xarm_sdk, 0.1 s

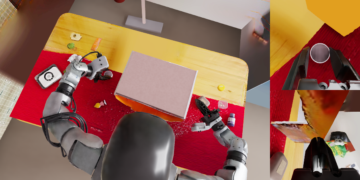R 299 -167 94, 63 77 -2, 5 -1 100, 0. L 322 235 43, 39 -55 -74, -81 -59 2, 37. Camera 57 20 787, 29 10 -95, 30 -95 -1
right.set_servo_cartesian([299.4, -166.9, 93.5, 91.4, -2.2, 140.6])
right.set_gripper_position(0)
left.set_servo_cartesian([321.9, 235.0, 42.9, 178.6, -42.0, -52.8])
left.set_gripper_position(383)

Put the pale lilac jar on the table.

right.set_servo_cartesian([299.5, -166.6, 93.6, 91.4, -2.2, 140.5])
left.set_servo_cartesian([319.3, 242.0, 18.5, 178.7, -41.0, -52.6])
left.set_gripper_position(0)
